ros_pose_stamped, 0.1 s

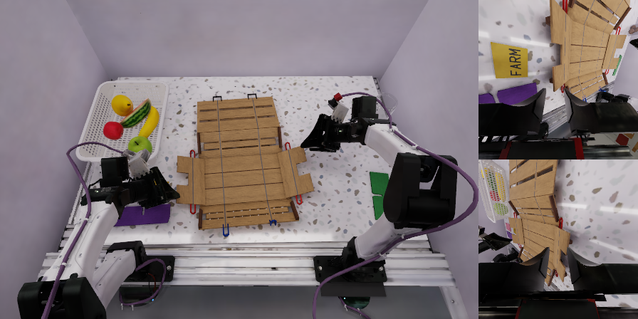R 365 -212 99, 43 62 -66, 15 -77 -63, 40. L 200 226 72, 50 -46 -73, 8 -82 57, 41. Camera -118 14 850, 50 0 -87, 0 -100 0
right_pose: {position: {x: 0.3655, y: -0.2124, z: 0.0993}, orientation: {x: -0.911, y: 0.006, z: -0.232, w: 0.342}}
right_gripper: {position: 0.0400}
left_pose: {position: {x: 0.1997, y: 0.2259, z: 0.0723}, orientation: {x: 0.924, y: 0.115, z: 0.236, w: 0.278}}
left_gripper: {position: 0.0409}

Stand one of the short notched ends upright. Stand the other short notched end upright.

right_pose: {position: {x: 0.3602, y: -0.2212, z: 0.0699}, orientation: {x: -0.932, y: 0.029, z: -0.198, w: 0.303}}
right_gripper: {position: 0.0396}
left_gripper: {position: 0.0402}
